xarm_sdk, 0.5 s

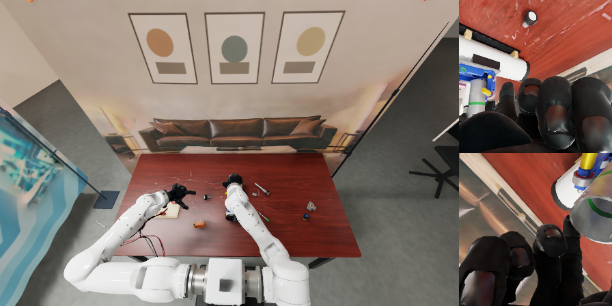R 487 -32 257, -3 -18 -98, -100 5 2, 45, tips -61 -125 168, -32 -177 166, -30 -151 102, -14 -149 95, -2 -130 70. L 412 255 245, -14 -40 -90, 94 -34 0, 73, tips -57 112 204, -34 196 198, -1 133 118, 2 131 100, 14 126 83. Camera -71 -30 1282, 63 4 -77, 4 -100 -2
right.set_servo_cartesian([487.1, -32.1, 256.6, 178.9, -10.4, -92.6])
right.set_gripper_position(402)
right.move_thumb(-61.2, -125.2, 167.6)
right.move_index(-32.3, -177.3, 166.0)
right.move_middle(-30.2, -150.7, 101.8)
right.move_ring(-13.8, -149.1, 95.1)
right.move_little(-2.5, -130.1, 69.7)
left.set_servo_cartesian([411.7, 254.8, 245.5, 179.8, 25.4, 70.3])
left.set_gripper_position(668)
left.move_thumb(-57.2, 112.2, 203.9)
left.move_index(-34.5, 196.1, 198.4)
left.move_middle(-0.9, 133.1, 117.8)
left.move_ring(2.3, 131.3, 99.7)
left.move_little(14.2, 125.9, 83.2)

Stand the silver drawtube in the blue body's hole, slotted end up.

right.set_servo_cartesian([490.4, -32.6, 241.1, 178.4, -10.2, -92.8])
right.set_gripper_position(324)
right.move_thumb(-61.3, -125.5, 167.5)
right.move_index(-32.4, -177.5, 166.0)
right.move_little(-2.6, -130.1, 69.5)
left.set_servo_cartesian([411.5, 255.0, 245.5, 179.8, 25.3, 70.4])
left.set_gripper_position(688)
left.move_thumb(-56.4, 112.6, 204.0)
left.move_index(-33.8, 195.4, 198.4)
left.move_ring(2.2, 131.4, 99.6)
left.move_little(14.3, 125.8, 83.4)
